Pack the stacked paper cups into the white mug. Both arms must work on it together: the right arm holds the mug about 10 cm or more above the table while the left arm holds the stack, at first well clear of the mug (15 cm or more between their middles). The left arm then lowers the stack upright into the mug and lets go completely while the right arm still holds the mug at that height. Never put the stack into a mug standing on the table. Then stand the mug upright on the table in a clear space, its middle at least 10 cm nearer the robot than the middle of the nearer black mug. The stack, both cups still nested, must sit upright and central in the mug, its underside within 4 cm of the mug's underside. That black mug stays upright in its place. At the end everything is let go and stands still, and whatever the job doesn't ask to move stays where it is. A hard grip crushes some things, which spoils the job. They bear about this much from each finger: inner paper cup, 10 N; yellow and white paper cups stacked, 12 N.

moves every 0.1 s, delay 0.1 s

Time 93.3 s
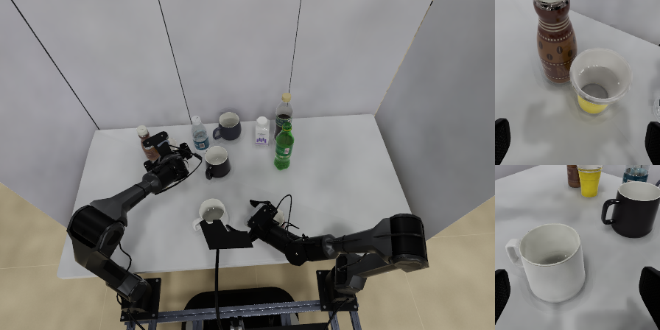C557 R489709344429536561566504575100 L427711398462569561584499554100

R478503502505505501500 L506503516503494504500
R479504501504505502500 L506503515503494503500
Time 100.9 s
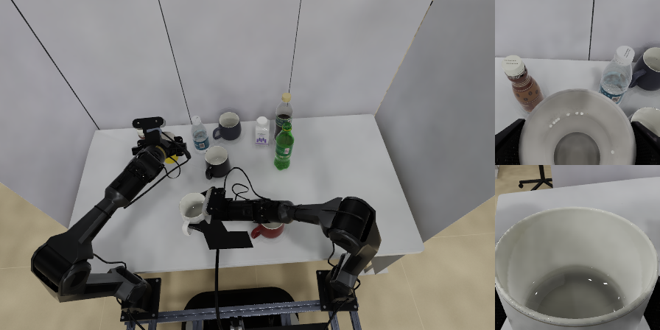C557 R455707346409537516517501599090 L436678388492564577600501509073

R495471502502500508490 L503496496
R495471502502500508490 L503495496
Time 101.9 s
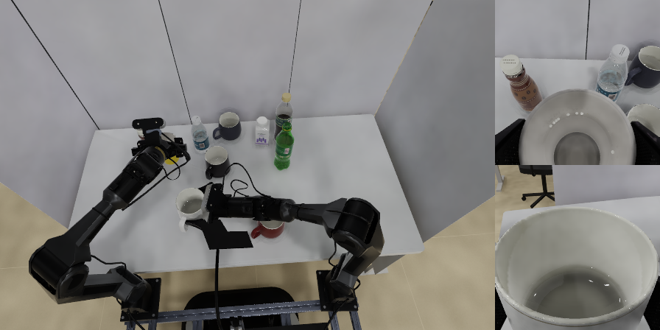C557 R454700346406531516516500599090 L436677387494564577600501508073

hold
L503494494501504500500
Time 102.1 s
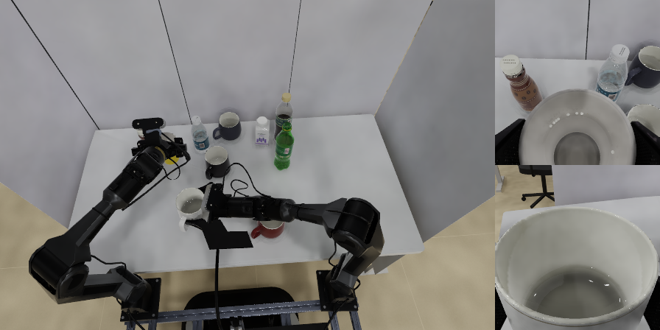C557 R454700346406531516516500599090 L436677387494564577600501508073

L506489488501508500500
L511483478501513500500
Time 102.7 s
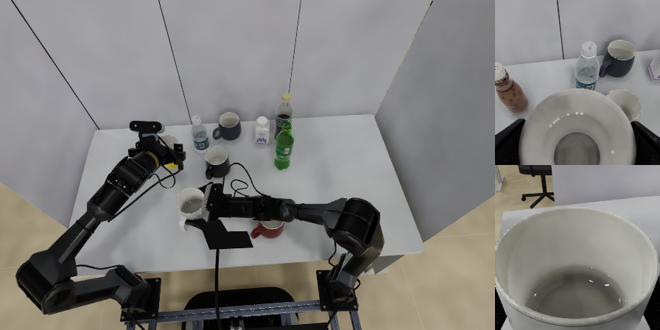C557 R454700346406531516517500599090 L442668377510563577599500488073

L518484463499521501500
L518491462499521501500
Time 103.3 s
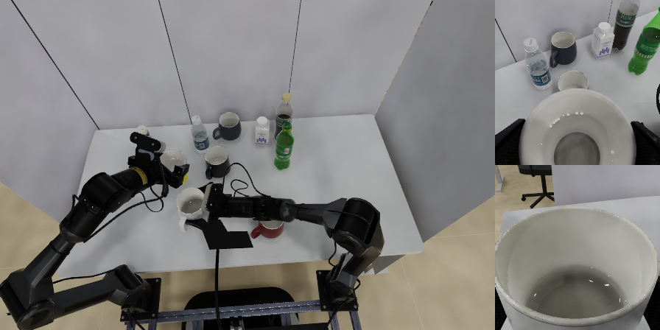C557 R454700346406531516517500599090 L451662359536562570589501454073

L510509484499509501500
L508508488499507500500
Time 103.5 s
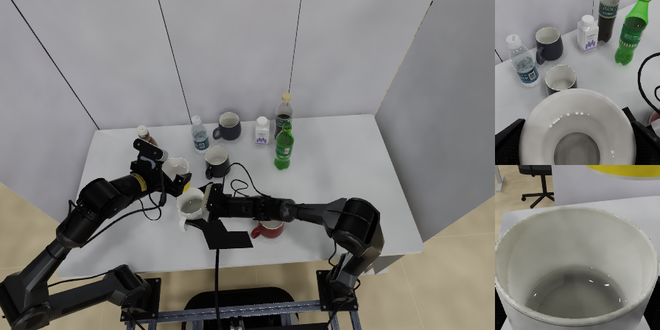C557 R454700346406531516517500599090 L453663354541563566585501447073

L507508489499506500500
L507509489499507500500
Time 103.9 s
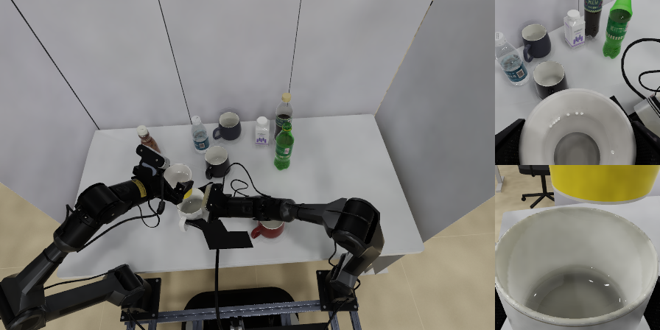C557 R454700346406531516517500599090 L454665351545564563581501441073

L507506493500505499500
L506506493500505499500
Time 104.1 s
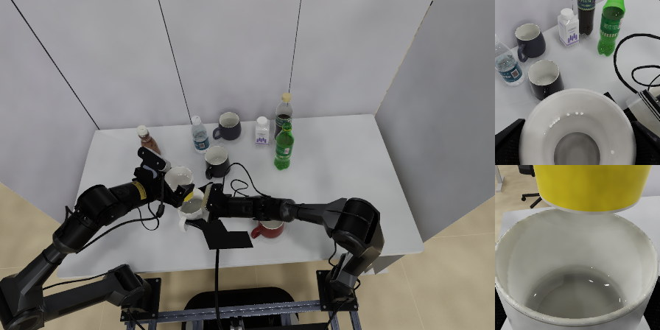C557 R454700346406531516517500599090 L455665349546564561579501439073

L507506493500505499500
L506504496500503499500
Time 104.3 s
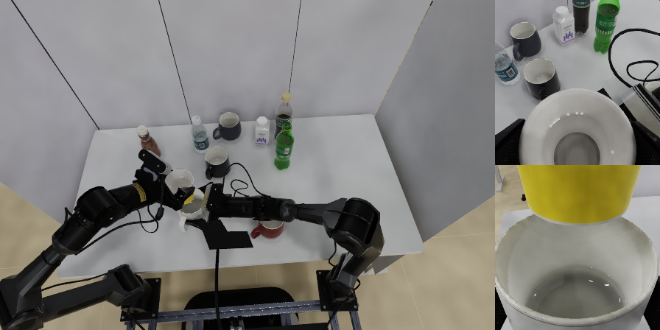C557 R454700346406531516517500599090 L455666348548564560578501437073

L505503499
L504502501
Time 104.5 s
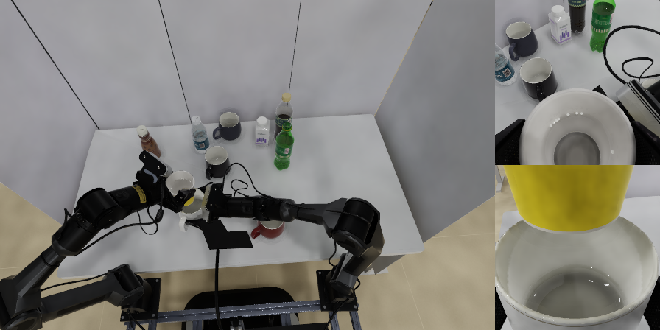C557 R454700346406531516517500599090 L456666347549564559577501436073

L503502501
L504502501
L504502501
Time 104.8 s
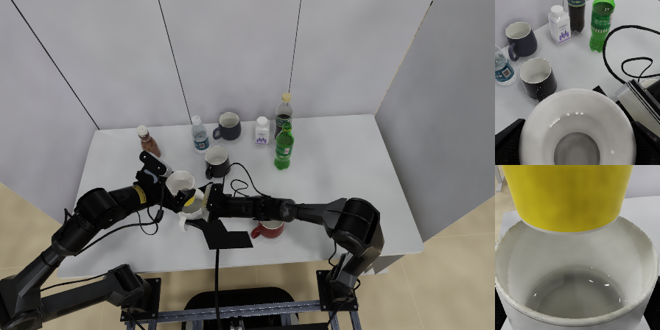C557 R454700346406531516517500599090 L456667347549564559576501435073

L503502501
L502501501
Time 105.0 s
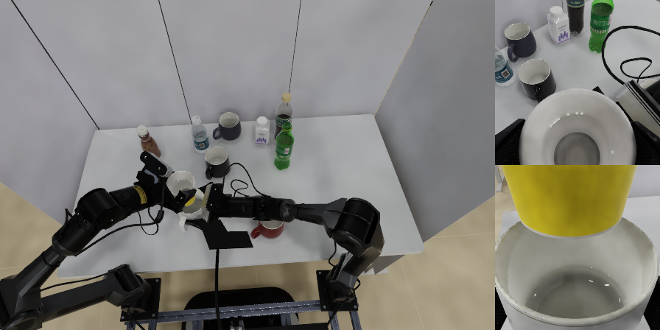C557 R454700346406531516517500599090 L456667347549564559576501435073

hold
hold
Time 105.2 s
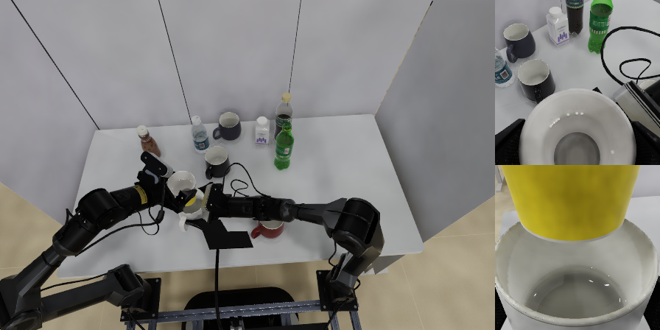C557 R454700346406531516517500599090 L457667347550563559576501435073

hold
L501510501
L503518501
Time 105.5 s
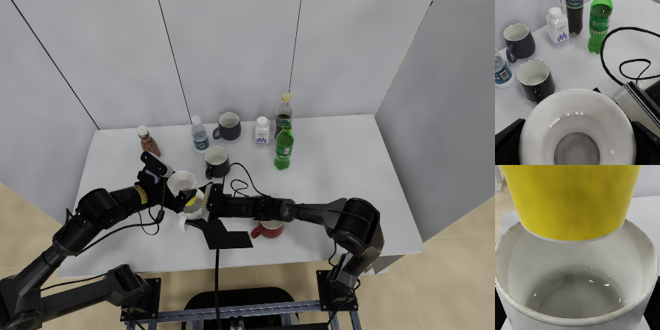C557 R454700346406531516517500599090 L457667347550563559576501435073

L503528501
L502528501
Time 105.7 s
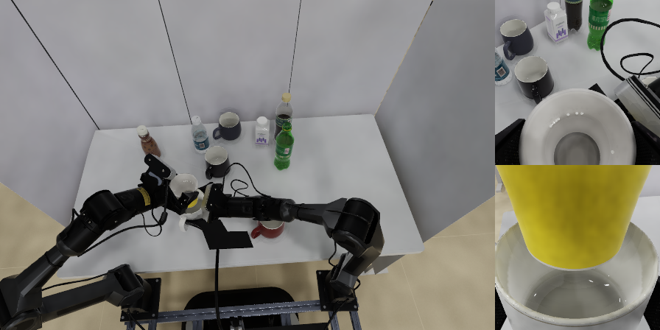C557 R454700346406531516517500599090 L458671347550564558576501435073

L501520500
L500515501
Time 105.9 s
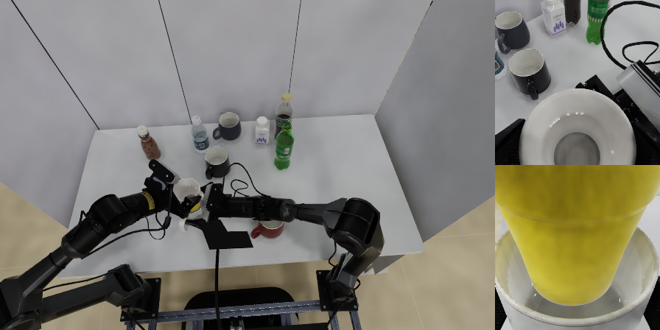C557 R454700346406531516517500599090 L458677347550565558576500435073

L499513501
L498512501
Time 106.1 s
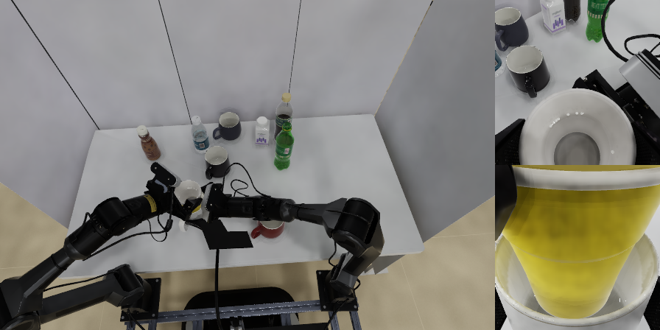C557 R454700346406531516517500599090 L458680347550565558576500435073

L498510501
L498507501
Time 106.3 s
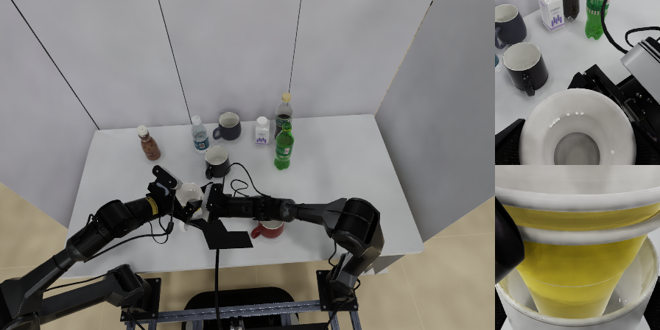C557 R454700346406531516517500599090 L459682347550565557575500434073

L498506502
L497506502
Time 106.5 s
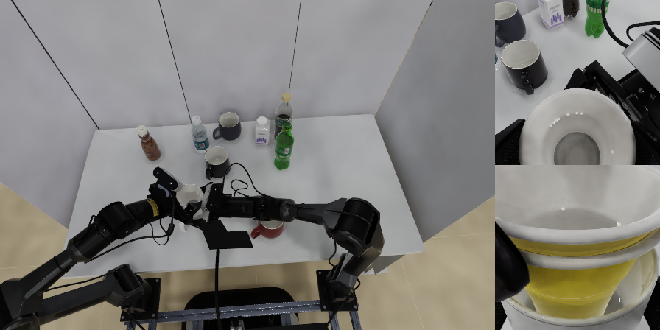C557 R454700346406531516517500599090 L459684346550564557575500434073

L497506502
L497506502
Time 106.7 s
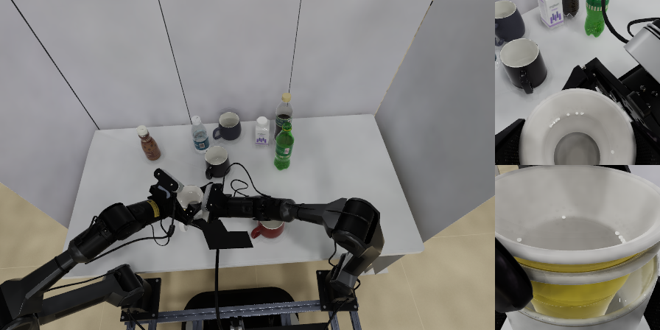C557 R454700346406531516517500599090 L459685346551564558575500434073

L498505501
L498502501
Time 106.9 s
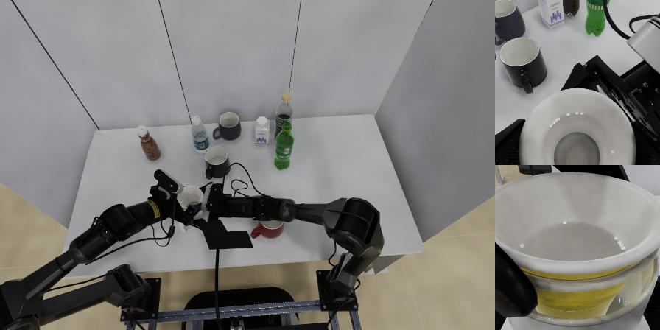C557 R454700346406531516517500599090 L459686347551564558575500434073

L498500501
L498499502
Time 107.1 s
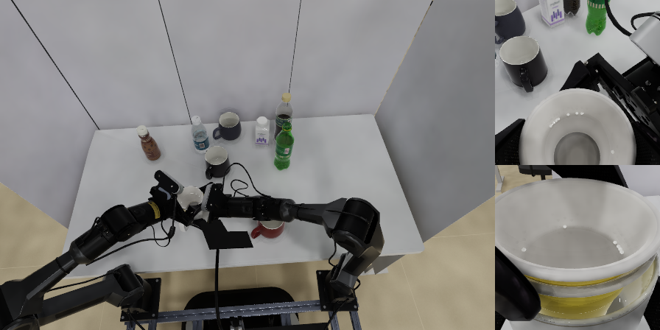C557 R454700346406531516517500599090 L459687347550564558575500434073

L498498502
L498498501
L498498501
L498499501
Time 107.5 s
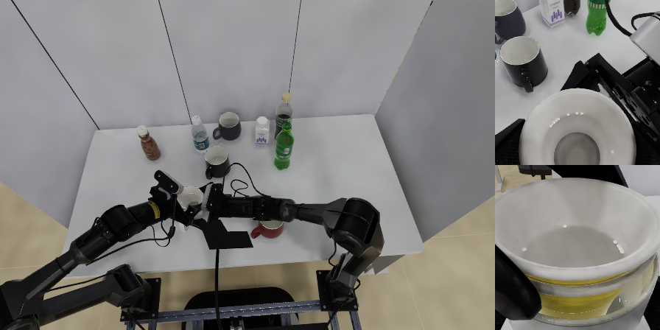C557 R454700346406531516517500599090 L458687347550564558576500434073

hold
hold
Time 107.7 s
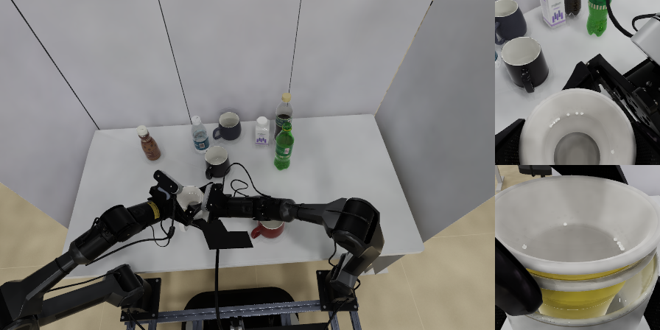C557 R454700346406531516517500599090 L458687347550564558576500435073

hold
L500500500500500500515
L500500500500500500515
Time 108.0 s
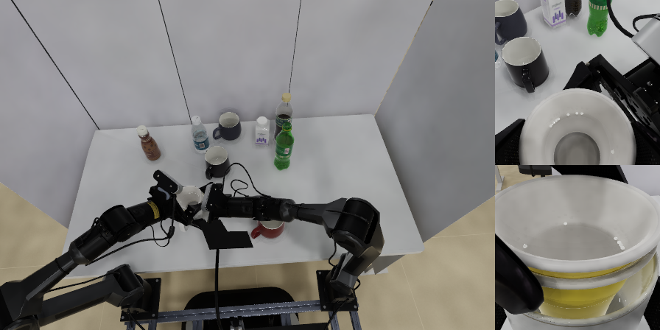C557 R454700346406531516517500599090 L458687347550563559576500435076

L500501500500500500508
R500498499
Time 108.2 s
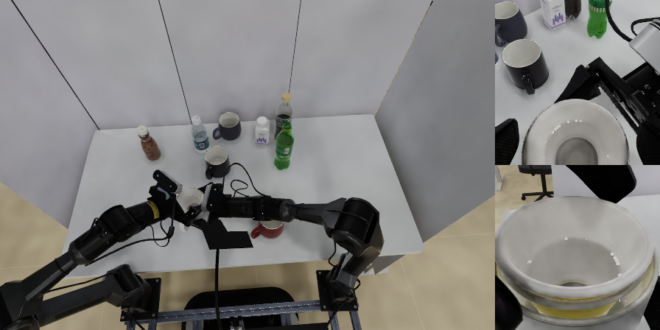C557 R454700346406531516517500599090 L458686347551563559576500435087

R500498499
L499502499
L496492496
L494482492
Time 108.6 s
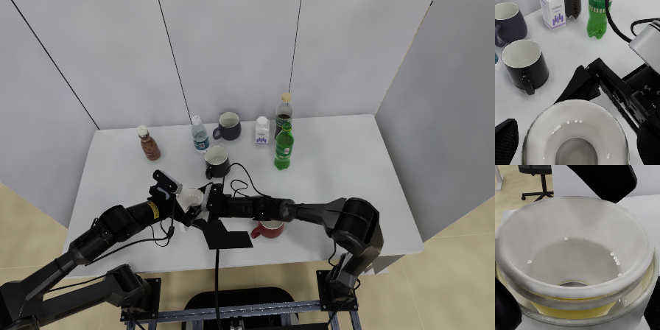C557 R454700346406531516517500599090 L458686347551563559576500435087

L484472494501497500500
L476468497502493499500
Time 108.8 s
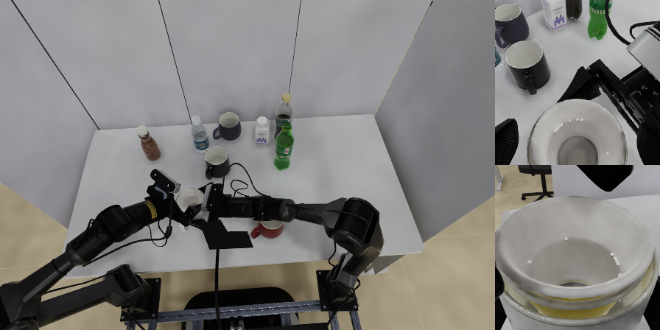C557 R454700346406531516517500599090 L457683346550563560576500435087

L477474499502493498500
L472479505503489498500
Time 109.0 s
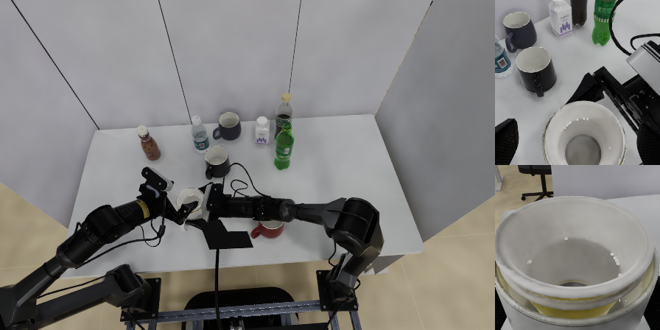C557 R454700346406531516517500599090 L453677345549561562578501437087

L467481510504486497500
L473486510503488497500
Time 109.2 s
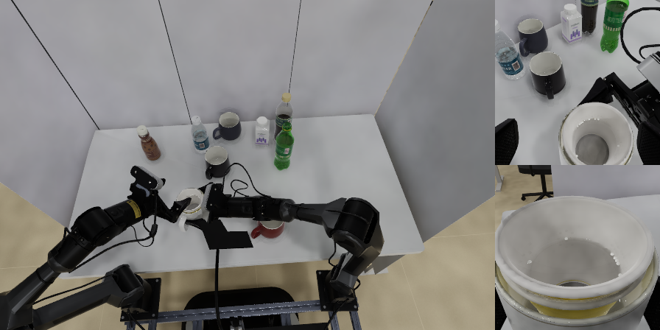C557 R454700346406531516517500599090 L449674346547558567582501442087

L484492505502493498500
L495497501
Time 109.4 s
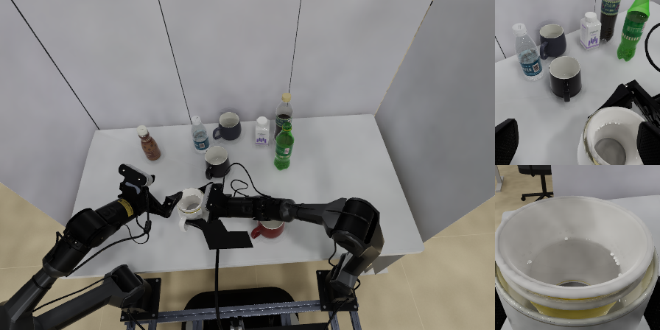C557 R454700346406531516517500599090 L444671348542556572586501449087

R491509500499502500490 L500498499
R483518500498503499490
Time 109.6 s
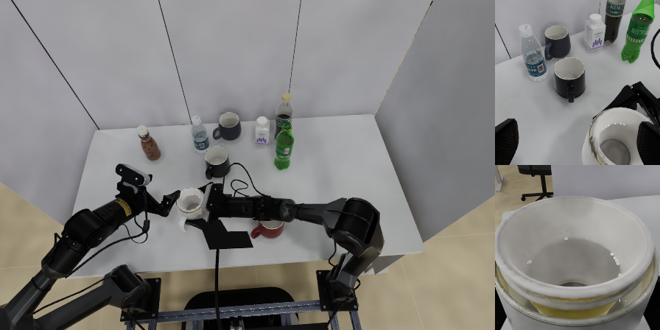C557 R453700346406531516517500599090 L443671348541555573587501450087

R475528499499504498490
R470535498499504498490
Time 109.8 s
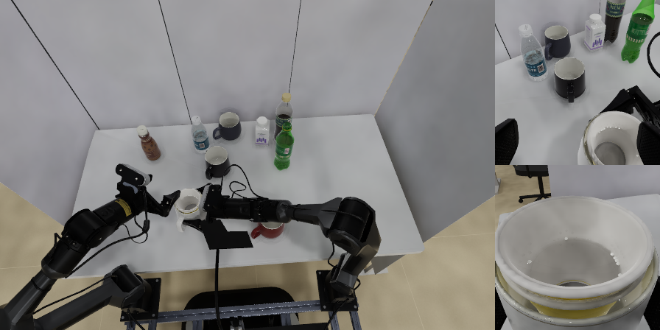C557 R451703346407531518519502598090 L443671348541555573587501450087

R471534498500504499490
R472533498501505500490
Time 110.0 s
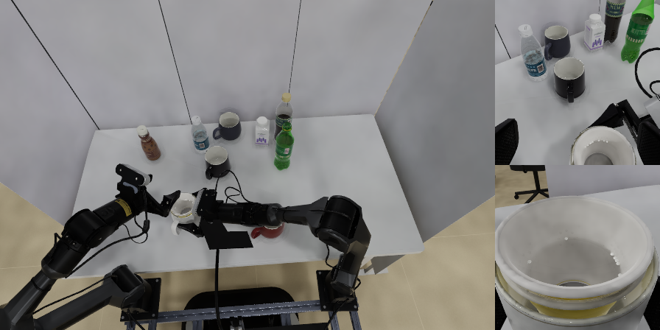C557 R446709346408533520522502597090 L443671348541555573586501450087

R472530497502505501490
R475523498502504502490
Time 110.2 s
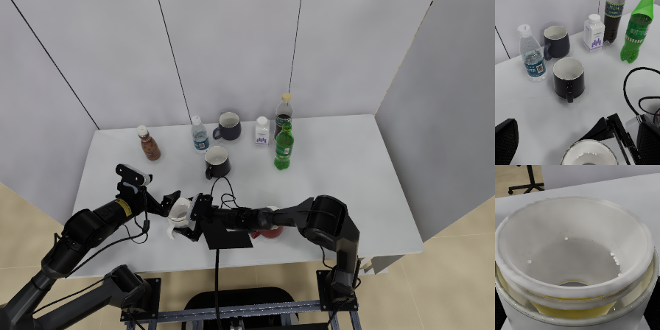C557 R443716345409535523525503597090 L443671348542555572586501450087

R481520498502503503490
R486518498503502503490
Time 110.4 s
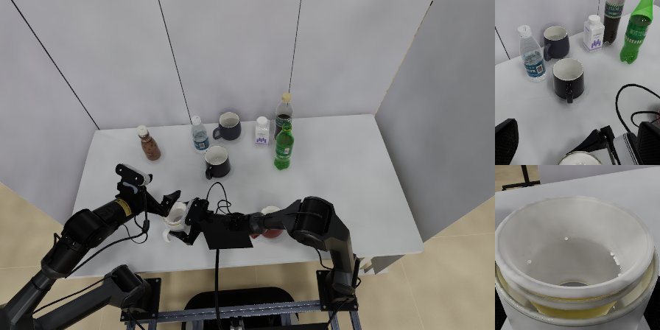C557 R439721345410536525528502596090 L443671348542555572586501450087

R488516498503502503490
R490513498503501503490
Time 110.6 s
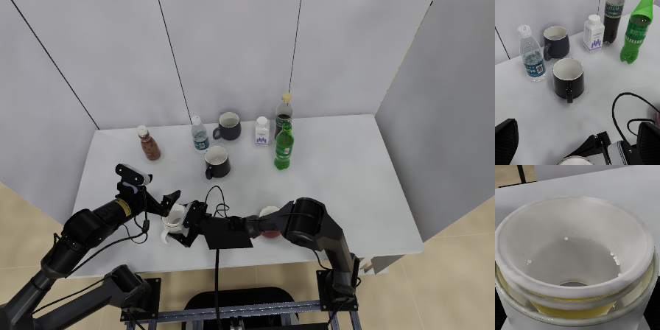C557 R438725345410535527530502595090 L443671348542555572586501450087

R492509498503500503490
R494506498503499503490
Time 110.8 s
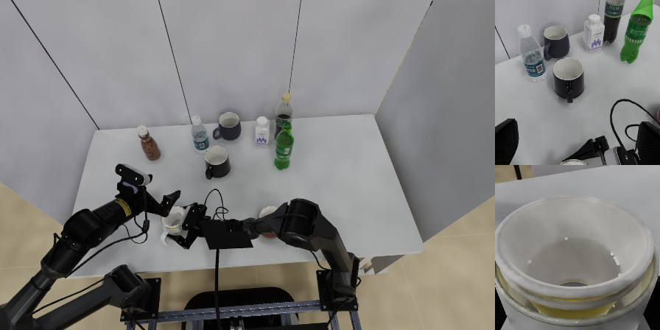C557 R437728345411535529532502595090 L443671348542555572586501450087

R495505497503498503490
R496505497502498502490
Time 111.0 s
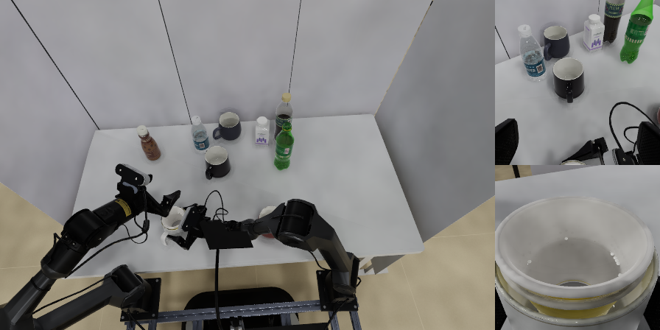C557 R436729345411534529532502595090 L443671348542555572586501450087

R496505497502498502490
R496506497502498502490
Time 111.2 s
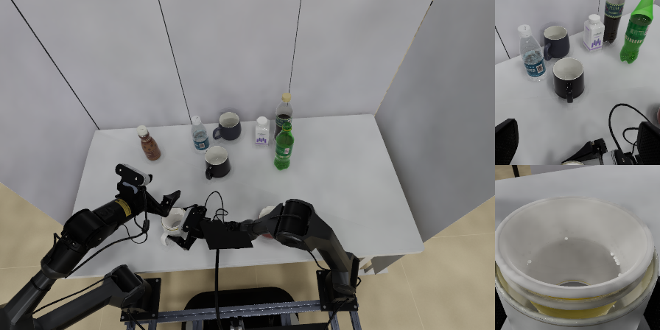C557 R436730345411534530532502595090 L443671348542555572586501450087

R497506497
R498505496
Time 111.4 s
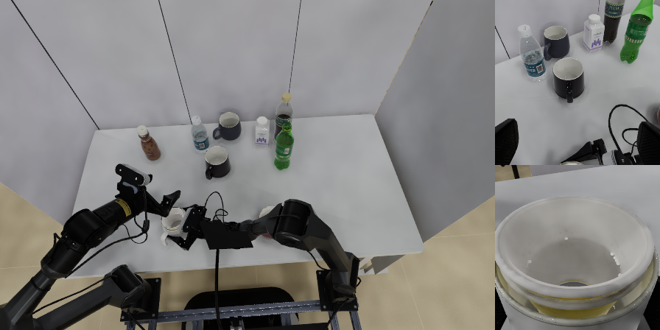C557 R436730345410532530532502595090 L443671348542555572586501450087

R498505496
R499505496
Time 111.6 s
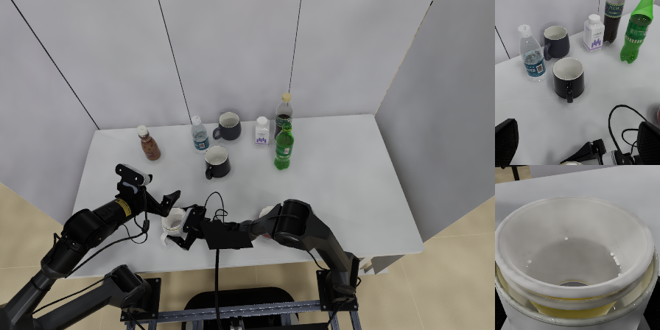C557 R436730345410531530532502595090 L443671348542555572586501450087

R499505496
R499505496
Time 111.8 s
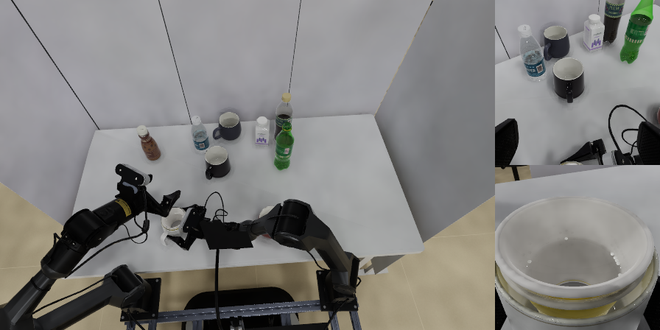C557 R436730345410531530532502595090 L443671348542555572586501450087

R499505496
R499505496
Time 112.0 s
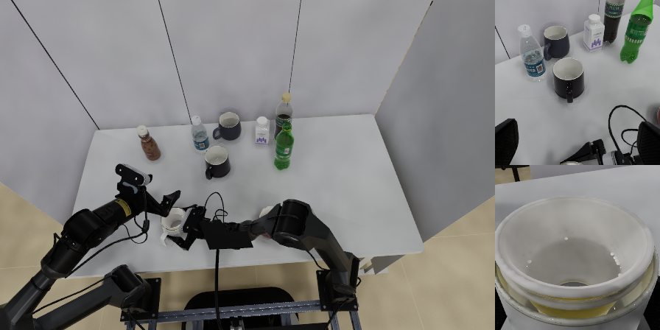C557 R435730345410531530532501595090 L443671348542555572586501450087

R500504497
R500504497
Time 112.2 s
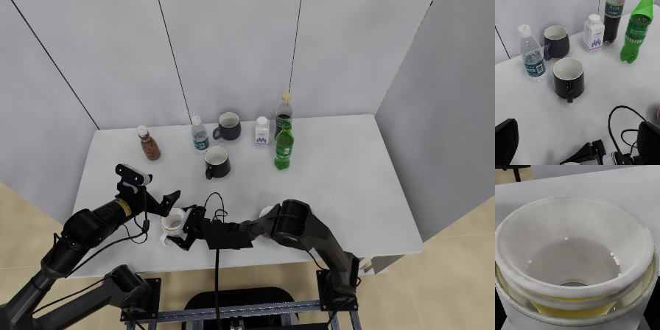C557 R435731345409530529531501595090 L443671348542555572586501450087

R500504498
R500504498
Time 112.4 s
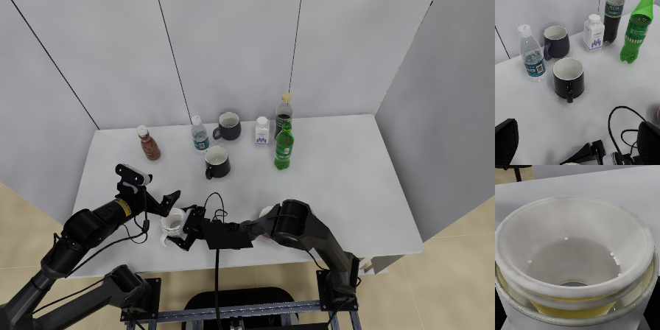C557 R435731345409530529531500595090 L443671348542555572586501450087

R500503498
R500503499
R501503499
R501503499
R501503499
R501503499
R501502499
R501502499
R500502499
R500502499
R501502499
R500502499
R500502500
R501502500
R501502500500501499514
R500502500500501499511
